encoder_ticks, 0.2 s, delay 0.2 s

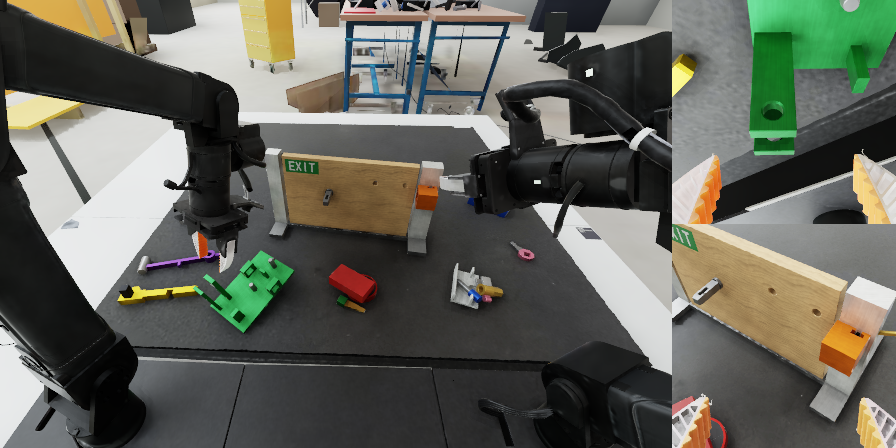R joints 29 37 42 -36 0 -1, 236 -174 271, 79 36 -50, 42 -91 1, 60. L joints -20 96 68 -78 -3 13, 217 210 125, -24 14 -96, -57 -82 2, 51. Camera -123 -2 487, 76 2 -65, 2 -100 0
2378,2475,2531,1643,2045,2038,60,1822,3137,2827,1158,2015,2196,51

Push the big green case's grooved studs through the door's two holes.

2378,2475,2531,1643,2045,2038,60,1822,3138,2828,1168,2008,2200,51
